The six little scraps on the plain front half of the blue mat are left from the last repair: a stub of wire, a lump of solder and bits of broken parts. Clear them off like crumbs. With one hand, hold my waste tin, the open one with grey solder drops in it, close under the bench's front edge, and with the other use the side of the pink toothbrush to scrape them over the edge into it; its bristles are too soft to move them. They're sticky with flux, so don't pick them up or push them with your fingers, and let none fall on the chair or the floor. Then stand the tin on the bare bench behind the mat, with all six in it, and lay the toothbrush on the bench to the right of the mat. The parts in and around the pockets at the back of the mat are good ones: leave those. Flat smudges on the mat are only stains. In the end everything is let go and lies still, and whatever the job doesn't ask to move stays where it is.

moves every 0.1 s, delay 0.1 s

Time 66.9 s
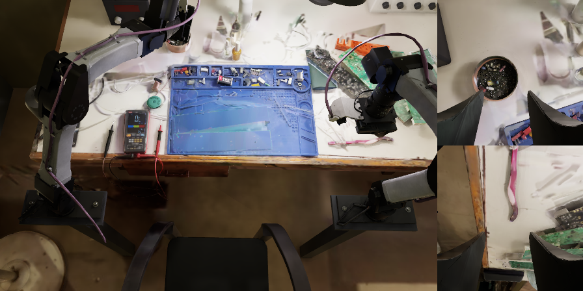C566 R609727362504599490493510599052 L472716445524553581595505469051

R498484511508499501500 L515499474496505497500
R499485511507499501500 L515491475498505496500
R499485511507499501500 L516485476499505495500
R498485511507499501500 L516484476499505495500
R498485511507499501500 L517487479499505495500
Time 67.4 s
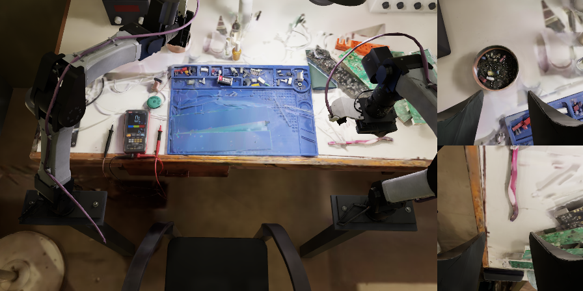C566 R609727362504599490493510599052 L471717442523555580595505469052

R499485511507500501500 L517492480498505495500
R498485511507500501500 L517495482498505496500
R499485511507499501500 L517496482497505496500
R499485511507499501500 L517496483498505496500
R499485511507500501500 L518495483498505495500
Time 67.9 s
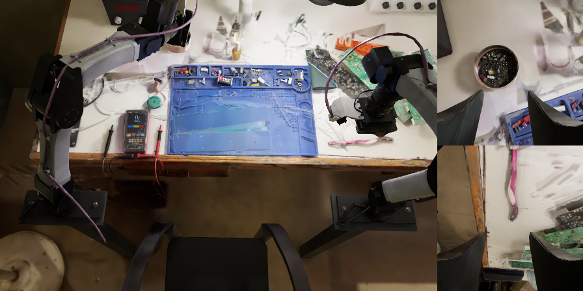C566 R609727363504599490493510599052 L470716441523555580595505469052

R499485510507500501500 L518494483498505495500
R499485510507500501500 L518494484498505495500
R499485511507500501500 L518493484498505495500
R498485511507500501500 L518493484498505495500
R498485511507500501500 L518493484498505495500
R499485510507500501500 L518493484499505495500
R499485510507499501500 L518493484499505495500
R499485510507499501500 L516494486499505496500
R499485510507500501500 L514496488499505496500
